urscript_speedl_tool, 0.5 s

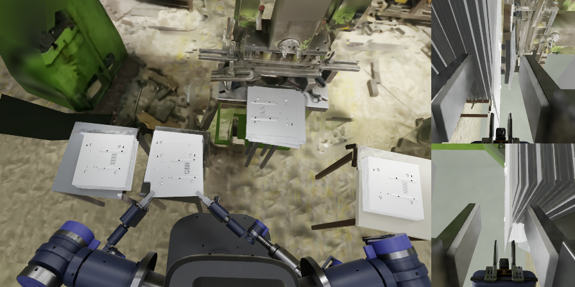R -60 1237 221, -75 0 66, 0 100 0, 30. L -282 1241 221, 61 0 79, 0 -100 0, 30. Camera 1347, 2 93 36, 100 -2 0

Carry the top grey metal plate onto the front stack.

speedl(in_tool([0.000, -0.002, 0.010, 0.00, 0.00, 0.00]), a=5) # right
rq_move(168) # right
speedl(in_tool([-0.005, -0.001, 0.010, 0.00, 0.00, 0.00]), a=5) # left
rq_move(168) # left
